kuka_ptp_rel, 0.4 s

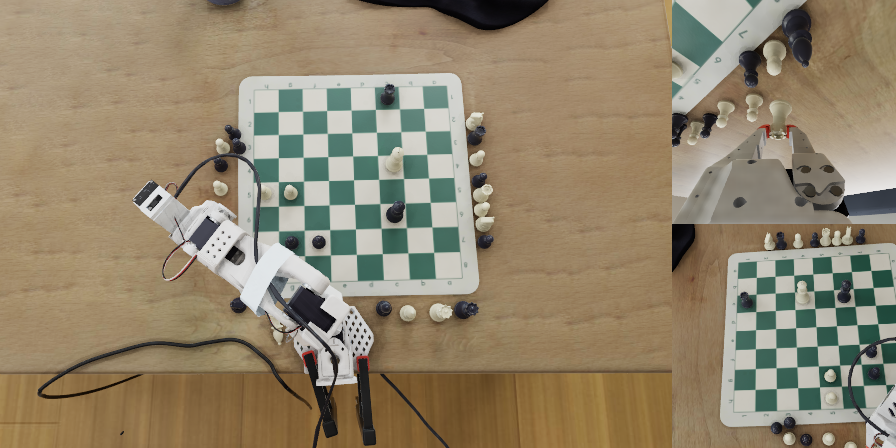R joints -50 -10 32 43 -270, 144 183 62, 28 33 -90, -74 67 2, 15. Camera 1 0 715, 20 -2 -98, -7 -100 1

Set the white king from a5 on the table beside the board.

PTP_REL {A1 -0.04, A2 3.75, A3 3.16, A4 -7.45, A5 0.20}
GRIP(10.1)
